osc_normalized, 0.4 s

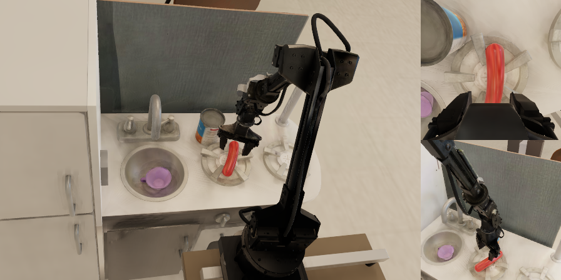R 295 -36 84, -1 0 -100, -36 -93 1, 48. Camera -196 252 768, 58 -26 -77, -17 -97 20

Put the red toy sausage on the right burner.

[0.011, -0.005, -0.039, -0.001, -0.008, 0.003, -0.73]
